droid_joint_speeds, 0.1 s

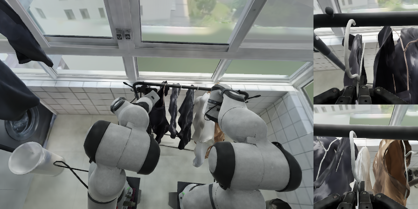R joints 20 1 -24 -142 97 176 -103, 542 -331 1282, 62 3 -79, 5 -100 0, 6. L joints 105 -19 -117 -150 21 197 -41, 558 107 1246, 61 0 -79, 0 -100 0, 5. Camera -2 21 2218, 48 2 -88, 9 -100 2

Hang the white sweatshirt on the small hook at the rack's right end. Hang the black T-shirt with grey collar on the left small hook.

[0.01, 0.00, 0.00, 0.01, -0.02, 0.00, 0.03, 1.00, 0.01, 0.00, 0.00, -0.01, 0.01, 0.01, 0.00, 1.00]
